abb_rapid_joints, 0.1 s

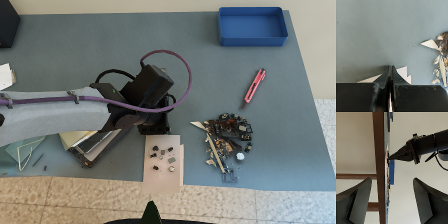R joints 103 156 80 75 82 -91, 70 72 15, 93 36 0, -1 2 100, 68. L joints -51 115 70 -14 -1 -46, 271 35 17, 35 -39 -85, -14 -92 37, 0. Camera -17 21 674, 46 2 -89, 0 -100 -2
T_ROB_R: MoveAbsJ [102.8,155.5,80.5,74.6,81.6,-90.7], vmax, fine, tool0;
T_ROB_R: g_MoveTo 68.0;
T_ROB_L: MoveAbsJ [-50.5,114.9,70.1,-13.7,-1.5,-46.5], vmax, fine, tool0;
T_ROB_L: g_MoveTo 0.0;

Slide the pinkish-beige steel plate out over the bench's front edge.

T_ROB_R: MoveAbsJ [102.6,155.8,81.1,73.8,82.0,-90.3], vmax, fine, tool0;
T_ROB_R: g_MoveTo 67.7;
T_ROB_L: MoveAbsJ [-52.2,112.8,68.1,-17.8,-1.0,-46.9], vmax, fine, tool0;
